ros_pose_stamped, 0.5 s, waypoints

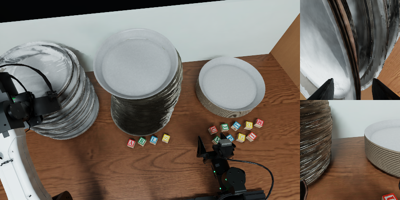R 243 -235 176, 100 6 -8, 6 -100 -6, 92. L 356 387 359, 50 30 -82, -81 -18 -56, 41. Camera 54 11 912, 46 -3 -89, -10 -99 -2
right_pose: {position: {x: 0.2426, y: -0.2351, z: 0.1759}, orientation: {x: -0.734, y: 0.000, z: -0.678, w: 0.044}}
right_gripper: {position: 0.0924}
left_pose: {position: {x: 0.3561, y: 0.3875, z: 0.3593}, orientation: {x: -0.761, y: 0.573, z: -0.114, w: 0.282}}
left_gripper: {position: 0.0407}

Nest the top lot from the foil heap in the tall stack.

right_pose: {position: {x: 0.2426, y: -0.2351, z: 0.1760}, orientation: {x: -0.734, y: 0.000, z: -0.678, w: 0.044}}
left_pose: {position: {x: 0.3537, y: 0.3880, z: 0.3591}, orientation: {x: -0.764, y: 0.566, z: -0.119, w: 0.287}}
left_gripper: {position: 0.0397}
